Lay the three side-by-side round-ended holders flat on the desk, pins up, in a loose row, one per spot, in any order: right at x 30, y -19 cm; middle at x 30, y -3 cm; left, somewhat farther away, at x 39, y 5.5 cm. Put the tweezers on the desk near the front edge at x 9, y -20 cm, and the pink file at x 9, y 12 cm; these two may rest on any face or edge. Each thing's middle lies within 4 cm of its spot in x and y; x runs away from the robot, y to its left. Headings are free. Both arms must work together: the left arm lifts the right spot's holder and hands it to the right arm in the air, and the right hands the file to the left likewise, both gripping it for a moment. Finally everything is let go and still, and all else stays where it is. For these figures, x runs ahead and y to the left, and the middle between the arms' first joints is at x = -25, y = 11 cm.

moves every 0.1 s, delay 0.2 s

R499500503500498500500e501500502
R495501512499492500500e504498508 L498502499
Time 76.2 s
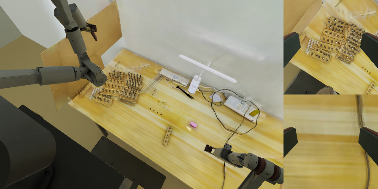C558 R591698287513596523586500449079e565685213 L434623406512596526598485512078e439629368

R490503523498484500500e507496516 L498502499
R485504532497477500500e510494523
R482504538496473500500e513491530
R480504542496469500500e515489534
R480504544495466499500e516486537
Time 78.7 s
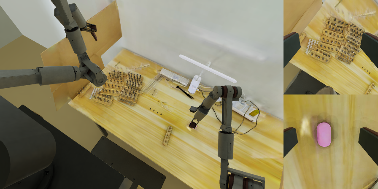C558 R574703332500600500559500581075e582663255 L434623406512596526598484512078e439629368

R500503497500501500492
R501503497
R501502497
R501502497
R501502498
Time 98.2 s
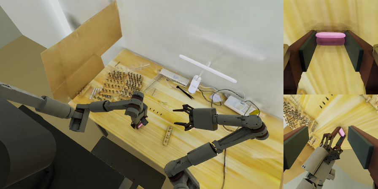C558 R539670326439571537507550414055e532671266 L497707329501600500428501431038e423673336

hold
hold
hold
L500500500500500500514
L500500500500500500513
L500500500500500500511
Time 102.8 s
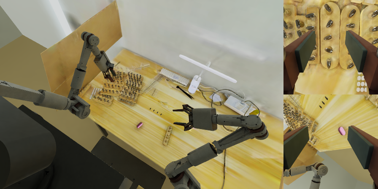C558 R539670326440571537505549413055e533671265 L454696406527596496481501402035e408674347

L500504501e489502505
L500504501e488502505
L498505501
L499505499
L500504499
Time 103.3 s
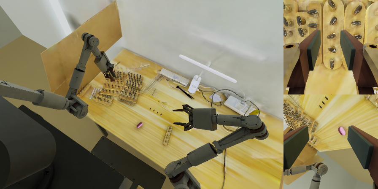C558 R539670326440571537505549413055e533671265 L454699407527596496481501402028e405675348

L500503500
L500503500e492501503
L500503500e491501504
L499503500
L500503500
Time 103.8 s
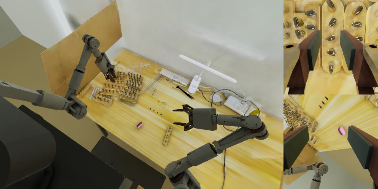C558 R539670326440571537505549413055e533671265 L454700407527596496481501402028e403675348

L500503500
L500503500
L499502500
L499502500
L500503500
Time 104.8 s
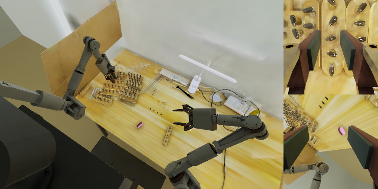C558 R539670326440571537505549413055e533671265 L454703407527596496481501402028e401676348

hold
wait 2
L500500500500500500472
L500500500500500500472
L500500500500500500484
L500500500500500500495
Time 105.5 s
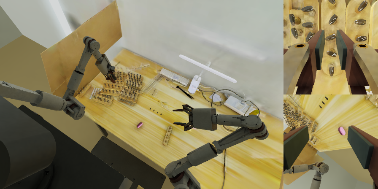C558 R539670326440571537505549413055e533671265 L454703407527596496481501402011e400676348

L500500500500500500495
L500500500500500500495
L500494500
L500488500
L501486500
L501487500
L500487501
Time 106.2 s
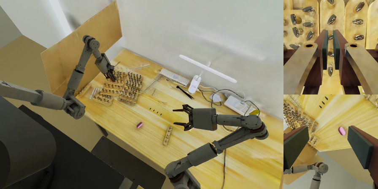C558 R539670326440571537505549413055e533671265 L453701407526596495481501402006e401676349

L500486501
L501485500
L501486500
L501493501
hold
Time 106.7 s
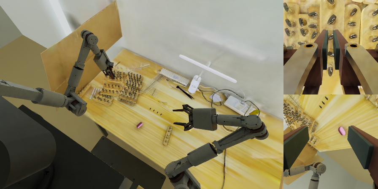C558 R539670326440571537505549413055e533671265 L453694407526596496481501402006e403673352

hold
hold
L511498496500502500495e505498501
L540493486499506499495e517492503
L574486471497511497494e532484504
L598478455497516497495e545476504
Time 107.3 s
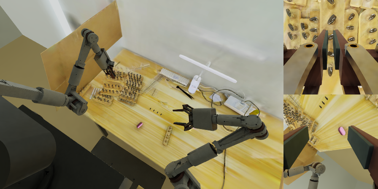C558 R539670326440571537505549413055e533671265 L458692405527596495479500402006e407671353

L607470440499519498495e551469503
L601468429501519499495e552465501
L587469426502517501495e549463498
L569473430503515502494e544464495
L547480446504511502494e533471495
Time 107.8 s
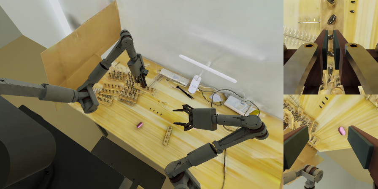C558 R539670326440571537505549413055e533671265 L508679375526595484451499413006e429658354

L526488467503506502494e519482496
L509496488e507493499
L502499498
hold
hold
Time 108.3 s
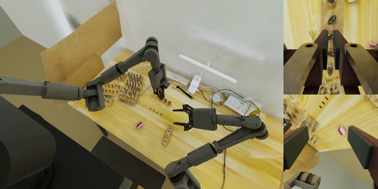C558 R539670326440571537505549413055e533671265 L527671354522596484439501421006e442646352

hold
R500500502498502501500e499499502
R499500507494506501500e498496505
R497501513490510502500e495494509
R495501519486514502500e493491512
R495501522484518501500e492489514
R495500523483520501500e491487515
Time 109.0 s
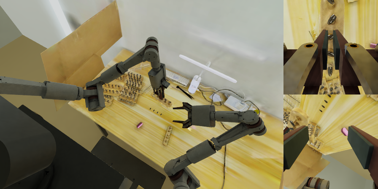C558 R539670330443574535492538408055e531669267 L527671355521596484439501420006e442646352

R495500523483521500500e491486516
R495499522484521499500e490486515
R497498519486520499500e491487514
R497497516490517498500e492489511
R498498512492513498500e494491508
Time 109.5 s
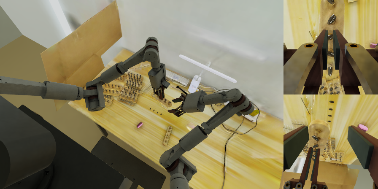C558 R537671342455584530454507412055e527663275 L527671355521596484439501420006e442646352

R498498507495507499500e497494505
R499499503e499498502
hold
hold
hold
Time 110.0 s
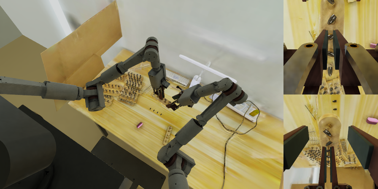C558 R536670346462588528440499420055e525660278 L527671355521596484439501420006e442646352

hold
R498502501
R497505501
R497506501e511509492
R497505501e516511491
R500506500
R500505501
R498504501
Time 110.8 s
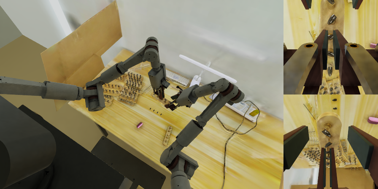C558 R535672347462588528439500420055e528662276 L527671355521596484439501420006e442646352

R498504501e516508493
R498503501e521509492
R502505500
R500503501
R499502501
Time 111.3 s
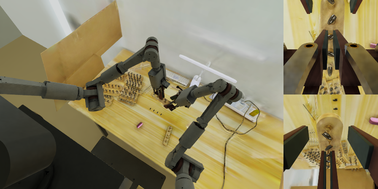C558 R534674348463588528439500421055e533665273 L527671355521596484439501420006e442646352

R499502500e514505494
R499503500e518506493
R502504500
R500502500
R499502501
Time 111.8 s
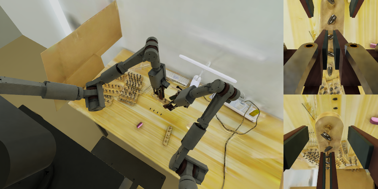C558 R533676349462588528439500420055e537666272 L527671355521596484439501420006e442646352

R499502501e511503495
R499502500e514504494
R500503500
R500503501
hold
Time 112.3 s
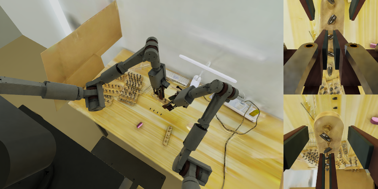C558 R533677349462588528440500420055e540667270 L527671355521596484439501420006e442646352

Re508502497
Re508502497
hold
hold
hold
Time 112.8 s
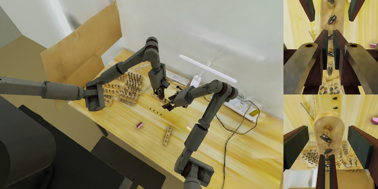C558 R533677349462588528440500420055e542668270 L527671355521596484439501420006e442646352

hold
R499500500500500500460
R499500500500500500460
R500500500500500500460
R500500500500500500464
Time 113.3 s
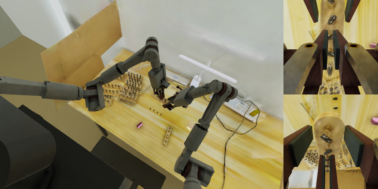C558 R532677349462588528440499420041e542668270 L527671355521596485440501420006e442646352

R500500500501500500464
R500500500500500500464
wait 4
L500500500500500500523
L500500500500500500523
L500500500500500500518
hold
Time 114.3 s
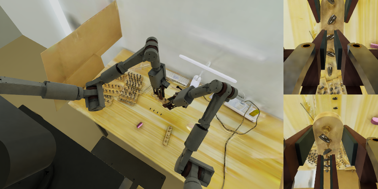C558 R532677349462588528439499420037e542668270 L527671355522596485440501420017e442646352

hold
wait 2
L499494501
L497488502
L497487503e494489520
L498487503e491486525
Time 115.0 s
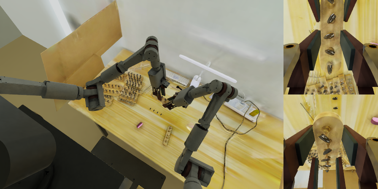C558 R532677349462588528439499420037e542668270 L526670355521597485439500420027e442645353

L496487506
L498491503
L500497500e495494512
Le494496511
L499500503
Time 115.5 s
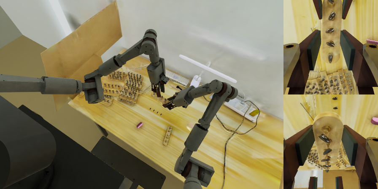C558 R532677349462588528439499420037e542668270 L525664356521596484440500420027e441641360

hold
hold
hold
hold
R517508497500504501490e505506491
